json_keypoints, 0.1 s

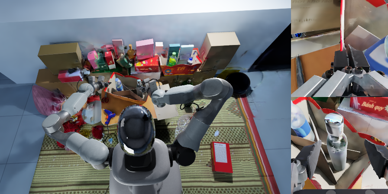R 539 -24 568, 72 33 -60, 39 -92 -4, 60. L 675 272 407, 60 -44 -67, -33 -90 29, 3. Camera -105 -35 1599, 46 0 -89, -5 -100 -2
{"right": {"points": [452.5, -63.7, 640.7, 524.0, 12.9, 569.9, 554.8, -60.7, 566.3]}, "left": {"points": [603.4, 324.8, 487.6, 670.9, 261.5, 410.4, 678.6, 282.2, 403.7]}}

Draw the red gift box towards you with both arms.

{"right": {"points": [450.1, -69.6, 633.5, 525.8, -6.9, 558.5, 542.6, -63.9, 551.6]}, "left": {"points": [603.4, 324.5, 487.7, 671.4, 262.6, 410.0, 678.1, 280.5, 404.1]}}
